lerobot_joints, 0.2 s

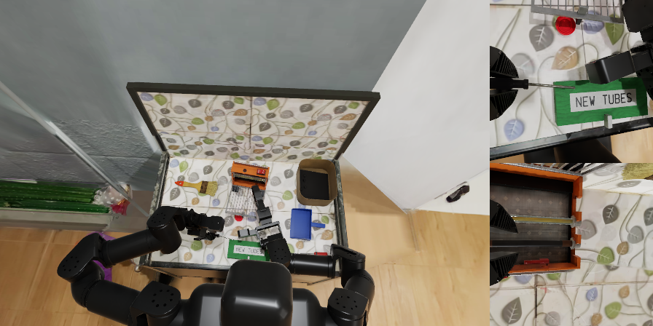R joints -40 -31 92 -113 40 69 -20, 490 4 126, 94 32 6, -6 1 100, 21. L joints -55 74 -64 -146 17 57 -61, 293 172 101, -4 -34 -94, -99 13 0, 13. Camera 51 26 1262, 44 2 -90, 5 -100 0
{"right_j1.pos": -39.9, "right_j2.pos": -30.9, "right_j3.pos": 92.3, "right_j4.pos": -113.0, "right_j5.pos": 40.4, "right_j6.pos": 68.6, "right_j7.pos": -19.5, "right_grip.pos": 22, "left_j1.pos": -54.8, "left_j2.pos": 73.9, "left_j3.pos": -64.4, "left_j4.pos": -145.9, "left_j5.pos": 17.5, "left_j6.pos": 57.0, "left_j7.pos": -60.8, "left_grip.pos": 14}

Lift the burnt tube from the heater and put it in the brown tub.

{"right_j1.pos": -39.9, "right_j2.pos": -30.8, "right_j3.pos": 92.3, "right_j4.pos": -113.0, "right_j5.pos": 40.4, "right_j6.pos": 68.6, "right_j7.pos": -19.5, "right_grip.pos": 22, "left_j1.pos": -53.7, "left_j2.pos": 74.6, "left_j3.pos": -63.5, "left_j4.pos": -151.3, "left_j5.pos": 19.9, "left_j6.pos": 61.0, "left_j7.pos": -58.1, "left_grip.pos": 0}
